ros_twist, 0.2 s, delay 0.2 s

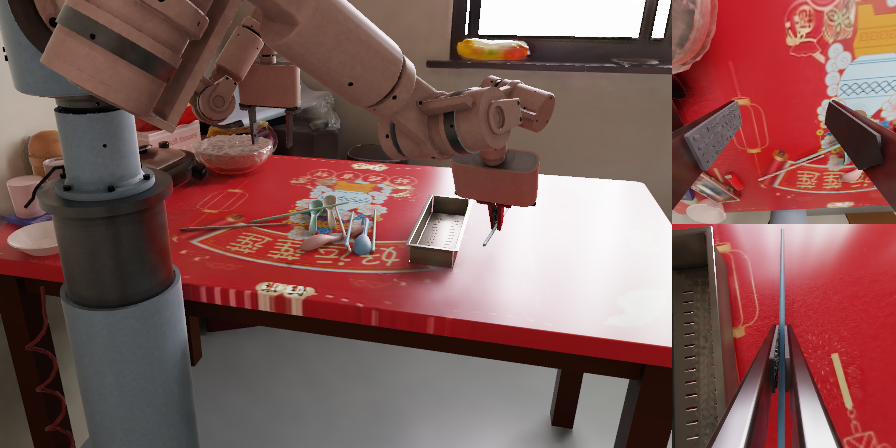R 694 -85 52, 44 29 -85, 56 -83 1, 4. L 437 424 134, 3 3 -100, 67 -74 0, 82. Camera -105 -867 493, 45 81 -38, 87 -49 0

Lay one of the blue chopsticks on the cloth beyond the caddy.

right_twist: {linear: {x: -0.001, y: -0.011, z: -0.004}, angular: {x: 0.00, y: 0.00, z: 0.00}}
right_gripper: {position: 0.000}
left_twist: {linear: {x: 0.000, y: 0.000, z: 0.000}, angular: {x: 0.00, y: 0.00, z: 0.00}}
left_gripper: {position: 0.082}
